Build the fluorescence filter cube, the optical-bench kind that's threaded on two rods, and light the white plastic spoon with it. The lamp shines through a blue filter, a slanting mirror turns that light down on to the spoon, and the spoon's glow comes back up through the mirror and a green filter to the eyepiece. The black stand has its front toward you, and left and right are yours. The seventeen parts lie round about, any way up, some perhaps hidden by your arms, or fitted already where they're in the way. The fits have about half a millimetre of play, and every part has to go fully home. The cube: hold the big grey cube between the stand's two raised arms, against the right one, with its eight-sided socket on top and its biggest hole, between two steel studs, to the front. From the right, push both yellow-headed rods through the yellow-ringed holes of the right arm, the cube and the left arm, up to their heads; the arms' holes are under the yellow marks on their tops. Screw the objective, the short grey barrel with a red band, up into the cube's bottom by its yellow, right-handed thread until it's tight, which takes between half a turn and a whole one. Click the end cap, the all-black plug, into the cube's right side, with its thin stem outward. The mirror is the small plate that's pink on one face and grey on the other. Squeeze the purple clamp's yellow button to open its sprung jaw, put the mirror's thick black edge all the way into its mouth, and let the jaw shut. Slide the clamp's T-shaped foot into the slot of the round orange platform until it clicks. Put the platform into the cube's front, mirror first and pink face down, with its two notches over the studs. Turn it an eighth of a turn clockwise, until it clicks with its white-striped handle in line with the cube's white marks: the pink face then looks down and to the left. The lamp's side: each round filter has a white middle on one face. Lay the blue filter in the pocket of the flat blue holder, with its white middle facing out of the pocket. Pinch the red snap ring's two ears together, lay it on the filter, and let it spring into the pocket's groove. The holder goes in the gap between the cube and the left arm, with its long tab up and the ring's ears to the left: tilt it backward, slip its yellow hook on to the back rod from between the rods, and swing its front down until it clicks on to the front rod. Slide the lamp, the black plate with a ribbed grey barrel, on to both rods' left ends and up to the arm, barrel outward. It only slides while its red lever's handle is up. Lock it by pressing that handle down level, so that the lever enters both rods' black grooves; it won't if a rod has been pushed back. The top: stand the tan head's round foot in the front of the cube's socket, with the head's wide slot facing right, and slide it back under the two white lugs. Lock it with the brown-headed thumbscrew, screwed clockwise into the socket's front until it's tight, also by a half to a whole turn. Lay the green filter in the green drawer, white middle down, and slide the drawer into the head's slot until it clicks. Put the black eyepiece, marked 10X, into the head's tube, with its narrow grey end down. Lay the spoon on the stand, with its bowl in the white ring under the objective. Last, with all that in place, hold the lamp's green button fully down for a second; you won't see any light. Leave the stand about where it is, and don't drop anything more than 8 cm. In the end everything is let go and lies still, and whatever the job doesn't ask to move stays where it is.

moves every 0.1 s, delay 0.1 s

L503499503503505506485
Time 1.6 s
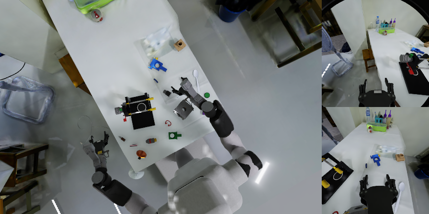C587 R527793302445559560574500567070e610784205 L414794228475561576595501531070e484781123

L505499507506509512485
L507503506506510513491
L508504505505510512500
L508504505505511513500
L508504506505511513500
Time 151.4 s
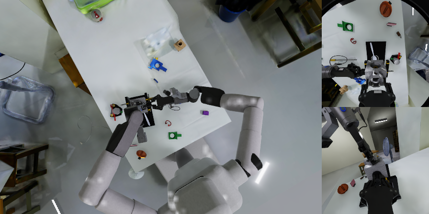C587 R485790270402500481481527594015e613745264 L473778268494597524402499480056e444693183

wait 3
R500500500500500500514
R500500500500500500514
R500500500500500500512
hold
hold
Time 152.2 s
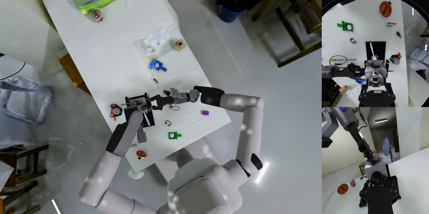C587 R485790270402500481481527595028e614745264 L473778268494597524402499480056e444693183

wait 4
R514500503
R529500506
R538502509
R524503504
R523505503500500498500
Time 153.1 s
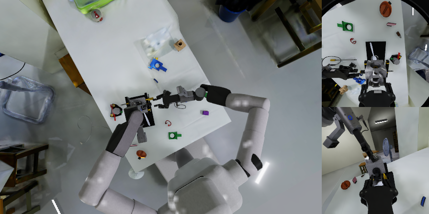C587 R495789273402500481481526595028e620742263 L473778268494597524402499480056e444693183

R530504503501499498500
R538506508501500497500
R537511508503500493500
R535515508506499489500
R530513508506499489500
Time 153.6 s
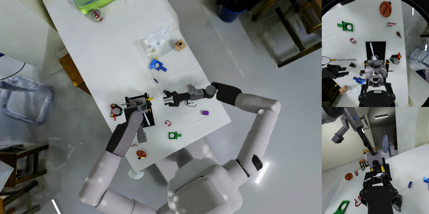C587 R510793275402508479482524595028e629737260 L473778268494597524402499480056e444693183

R530511510506499490500
R532513509506499489500
R530512509506499489500
R530511509506499489500
R532512509506499489500
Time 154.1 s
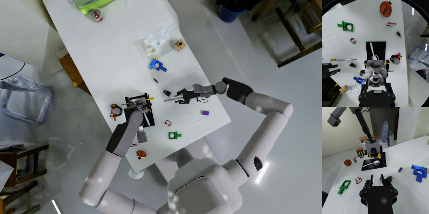C587 R525800279407529479484517597028e637729257 L473778268494597524402499480056e444693183

R530512508506499490500
R530512508506498489500
R532513508506498488500
R529510509506499490500
R529511508505499490500
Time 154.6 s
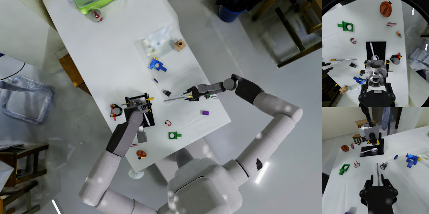C587 R541806283415550481484510598028e643723253 L473778268494597524402499480056e444693183

R530512508505499489500
R528511507505499490500
R517506504503499495500
R514505503503499496500
R515507503503499495500
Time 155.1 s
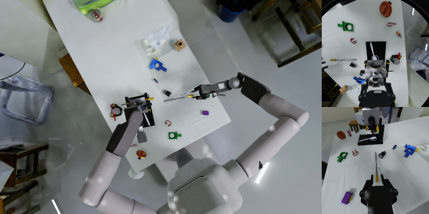C587 R553811286424563484483504598028e646720250 L473778268494597524402499480056e444693183

R515506504503500495500
R512505503502499496500
R510504502501499496500
R508504502501500497500
R507503502502500497500
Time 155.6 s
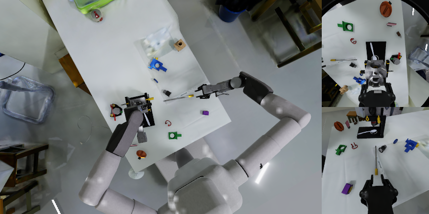C587 R559814288429569485481502598028e647719249 L473778268494597524402499480056e444693183

R508503502502500497500
R507502502
R506502502501500498500
R504502501
hold
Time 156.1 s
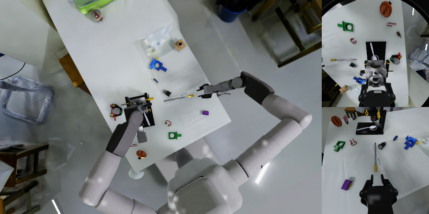C587 R562815289432572487482500598028e648719249 L473778268494597524402499480056e444693183

hold
hold
R493508497
R486514495
R485517492
R489515493
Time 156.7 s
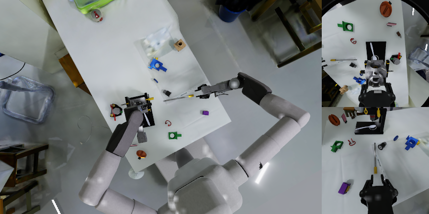C587 R558818288432572488482500598028e646720250 L473778268494597524402499480056e444693183

R493511496
R495509497
R495509498
R496509497
R496508497
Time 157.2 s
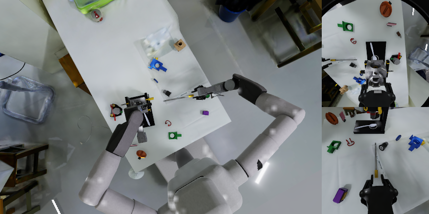C587 R554822287432572487481500598028e643723253 L473778268494597524402499480056e444693183

R496508497
R496508497
R497506497
R499504498499500500472
R501503499499500500472
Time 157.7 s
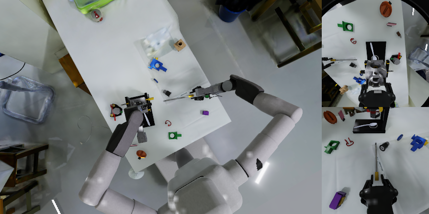C587 R552824287432572487481500598023e642724254 L473778268494597524402499480056e444693183

R501503499500500500484
R501502498500500500488
R501502498499500500488
R501502498499500500488
R501502498
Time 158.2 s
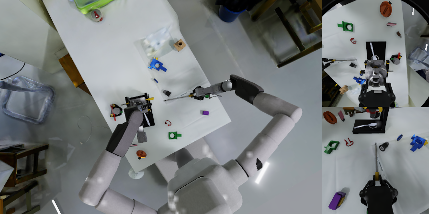C587 R552825287432572487482500598013e642724254 L473778268494597524402499480056e444693183

R501502498
R501502498
R501502498
R501502498
R501502499
R501502499
R501502499
R501502499
R501502499
R498479496
R496456494
R481445488
R471449480502499503490
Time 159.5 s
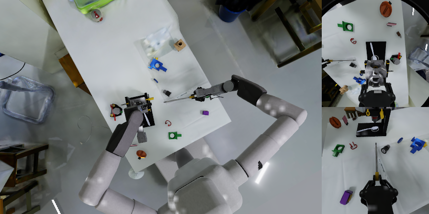C587 R551816283433573486482502598013e645721251 L473778268494597524402499480056e444693183

R466453471501498504490
R467454473501499503490
R479470484
R491486496
R499496503
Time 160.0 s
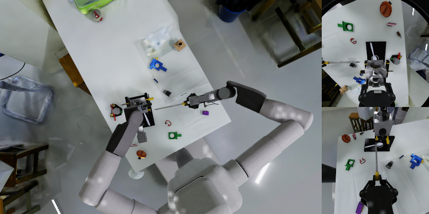C587 R539798272431571485480501598013e649717247 L473778268494597524402499480056e444693183

R499497502
R499497502
R499497502
R499497502
R499497502
R498497502
R499498501
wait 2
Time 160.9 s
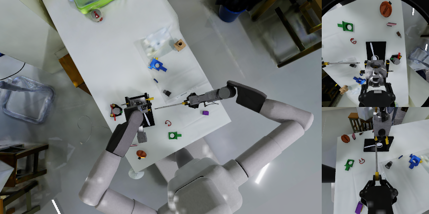C587 R539798273431571486480500598013e649717247 L473778268494597524402499480056e444693183

hold
R496499500
R494499499 L500499500
R492499499
R492500499
R491500499500499500490
R492500499
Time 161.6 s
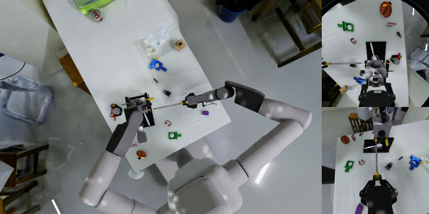C587 R536797272431571486480500598013e648717248 L473778268494597524402499480056e444693183

R492499500
R492500501
R492500500
R493500499
R493500499
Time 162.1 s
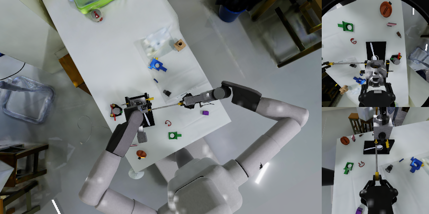C587 R533797272431571485480501598013e646719251 L473778268494597524402499480056e444693183

R495499499
R494499499
R493500499
R492500499
R492500499
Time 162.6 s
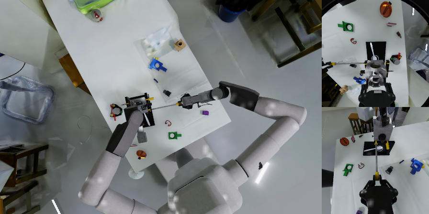C587 R530797271431571485480501598013e644719252 L473778268494597524402499480056e444693183

R495500499
R495500499
R494500499
R492500499
R491499499
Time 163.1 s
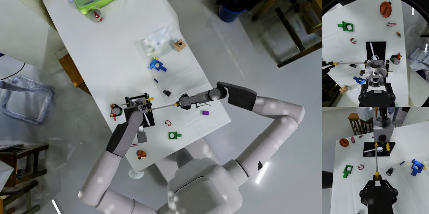C587 R528798271431571485480501598013e643720253 L473778268494597524402499480056e444693183

R491497498
R490496497 L501500500500500500514
R488496497 L502499500
R487496497 L502499500
R490498498 L500499501500500500494
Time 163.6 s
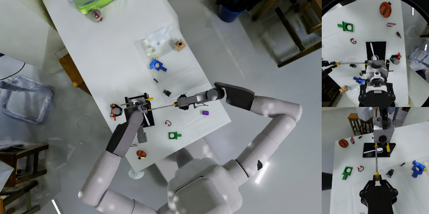C587 R525798270431571485480501598013e641721255 L473778267494597524402499480067e444692183

R494498499 L500500501500500500491
R494499499 L500500501500500500494
R493499499
R491499499
R492499499
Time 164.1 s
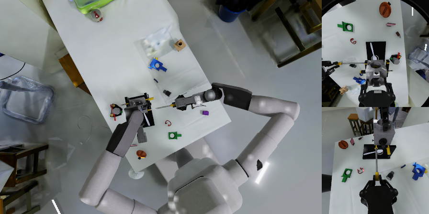C587 R522797270431571485480501598013e639722257 L473777268494597524402498480060e444692183

R494499499
R494499499
R493499499
R492499499
R492499499
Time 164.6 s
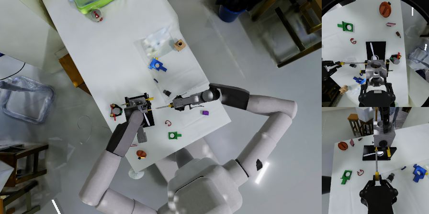C587 R519797269431571485480501598013e638723258 L473777268494597524402498480060e444692183

R494500499
R494500499
R493499499
R492499499
R492499499
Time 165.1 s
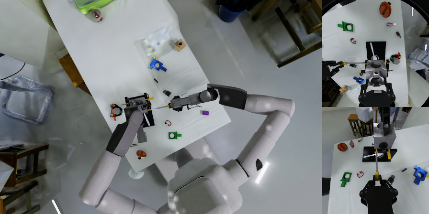C587 R516797268431571485480501598013e636723259 L473777268494597524402499480060e444692183

R494499499
R494499499
R493499499
R492499499
R491499499
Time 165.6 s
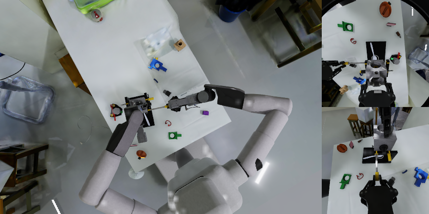C587 R513797268431571485480501598013e634724261 L473777268494597524402499480060e444692183

R494499499
R494499499
R493499499
R492499499
R491499499
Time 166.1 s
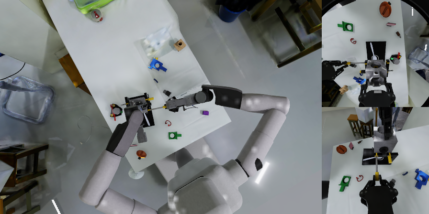C587 R510797267431571485480501598013e632725262 L473777268494597524402499480060e444692183

R494499499
R494499499
R493499499
R491499499
R491499499
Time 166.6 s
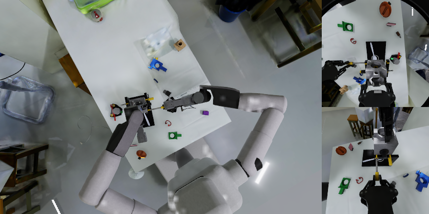C587 R508797267431571485480501598013e629726263 L473777268494597524402499480060e444692183

R494499499
R494499499
R493499499
R492499499
R492499499
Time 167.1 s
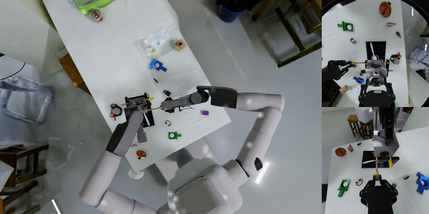C587 R505797266431571485480501598013e627727264 L473777268494597524402499480060e444692183

R494499499
R494499499
R492499499
R491499499
R491499499
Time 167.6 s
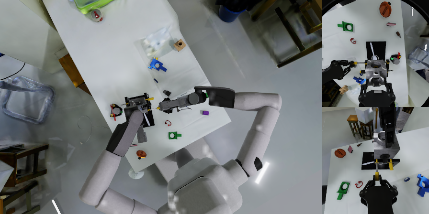C587 R502797266431571485480501598013e625727265 L473777268494597524402499480060e444692183

R494499499
R494498499
R493498499
R491499499
R491499499
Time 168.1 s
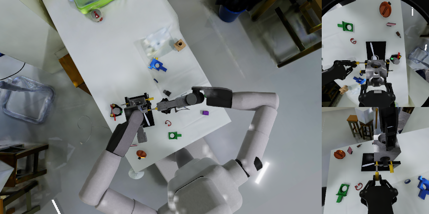C587 R499797265431571485480501598013e622728266 L473777268494597524402499480060e444692183

R494498499
R494498499
R492499499
R491499499
R491498499
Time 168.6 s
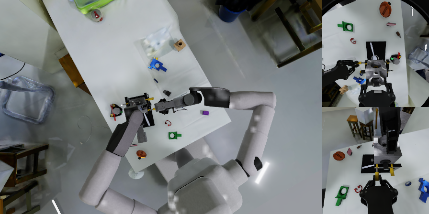C587 R496797264431571485480501598013e620729267 L473777268494597524402499480060e444692183

R494498499
R494499499
R492499499
R491498499
R491498499
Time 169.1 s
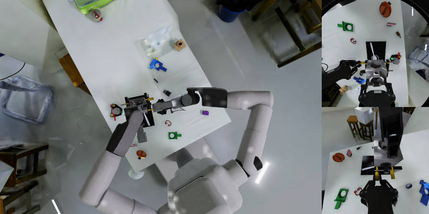C587 R494797264431571485480501598013e617730268 L473777268494597524402499480060e444692183

R494499499e496506500
R496499500e499505499
R498499500
R498499500
R498499500
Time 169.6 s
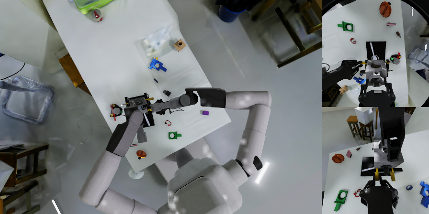C587 R492797264431571485480501598013e616731268 L473777268494597524402499480060e444692183

R498499500
R498499500
R498499500
R499499500
R499499500500500501514 L500500500500500500510
R500500500500500500514 L500500500500500500510
R500500500500500500511 L500500500500500500506
R501502499
R515502504 L501485497500499499500
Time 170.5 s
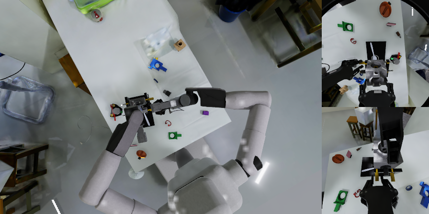C587 R492797264431571485480500598025e617731268 L473777268494597524402499480069e444692182

R529502509500502501500 L502471495501498498500
R537504512500503500500 L500462497502498498500
R525511516500510501500 L500476506504495493500
R510515522501517503500 L500489516506491488500
R505518521501518504500 L499498518506488485500
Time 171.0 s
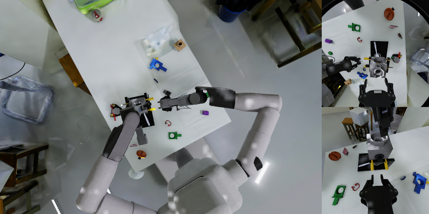C587 R502798271427568494491498600025e626729264 L475766268501596527404508475069e443688179

R504517520500518504500 L499499519506488484500
R504518520500518504500 L499499518505488484481
R503518520500518504500 L499499518505488485481
R502519520500518504500 L499498519506488485487e491521495
R502518520500518504500 L499499518506488485500e491522494
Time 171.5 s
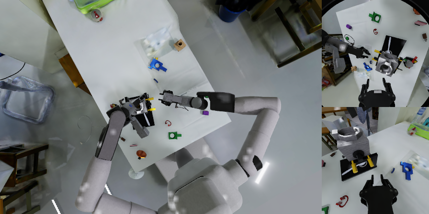C587 R502804284424561522525496597025e628735262 L476765278521590539417537458052e439695176

R502519520500519504500 L499499518505488484500
R502519520501518504500 L499499518505489484500
R501513509500510502500 L498500511503493491500
R501512508499509501500 L498502508502493492500
R501510514500512503500 L500499511504493491500
